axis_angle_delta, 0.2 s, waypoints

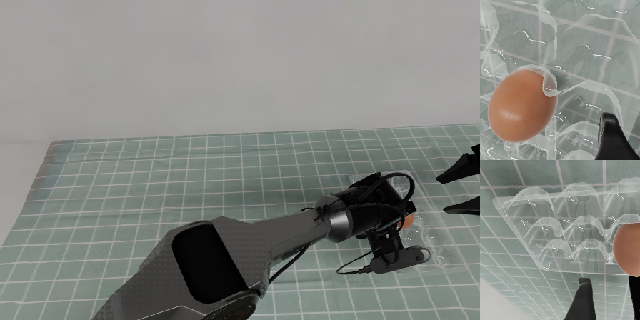R 337 -331 107, 22 55 -81, -98 15 -17, 61. L 315 -198 38, 36 -31 -88, -10 93 -36, 23. Camera 7 46 581, 67 3 -74, 0 -100 -4

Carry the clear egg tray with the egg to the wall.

right position: 0.0 -0.1 0.1; rotation: -0.38 -0.60 0.70 0.2; gripper: 6.1
left position: 1.0 -0.4 -0.6; rotation: -0.88 -0.30 0.37 1.4; gripper: 2.4
